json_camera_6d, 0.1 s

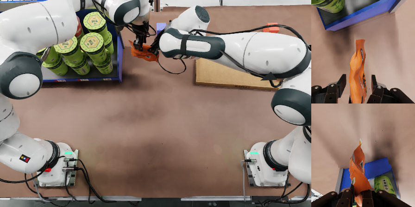R -25 -272 961, -53 12 84, -33 88 -33, 15. L -66 -290 964, 0 36 93, 32 -88 34, 50. Camera 1034, -1 -35 -94
{"right": {"position": [-0.025, -0.272, 0.961], "rotation": [0.780, 0.454, 0.432, -0.330, 0.884, -0.332], "gripper": 0.015}, "left": {"position": [-0.066, -0.290, 0.964], "rotation": [-0.947, -0.299, 0.117, 0.321, -0.884, 0.340], "gripper": 0.050}}

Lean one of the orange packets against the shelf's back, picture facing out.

{"right": {"position": [-0.026, -0.272, 0.962], "rotation": [0.779, 0.454, 0.432, -0.331, 0.883, -0.332], "gripper": 0.000}, "left": {"position": [-0.067, -0.287, 0.971], "rotation": [-0.946, -0.301, 0.120, 0.324, -0.889, 0.325], "gripper": 0.050}}
